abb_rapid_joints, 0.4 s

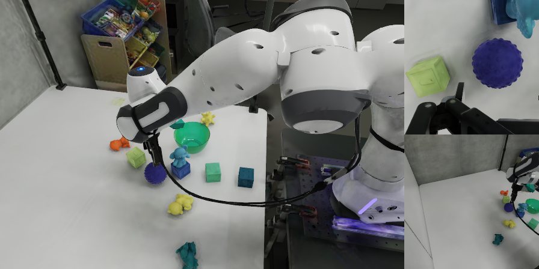R joints 32 55 -42 -97 51 134 -74, 669 -50 128, 5 1 -100, -64 77 -2, 88. Camera 393 504 813, 12 -71 -70, -99 -17 0
MoveAbsJ [32.5,55.5,-42.0,-97.2,51.5,134.5,-73.8], vmax, fine, tool0;
g_MoveTo 88.0;

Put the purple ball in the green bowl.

MoveAbsJ [32.0,58.3,-41.6,-94.7,50.4,132.4,-72.6], vmax, fine, tool0;
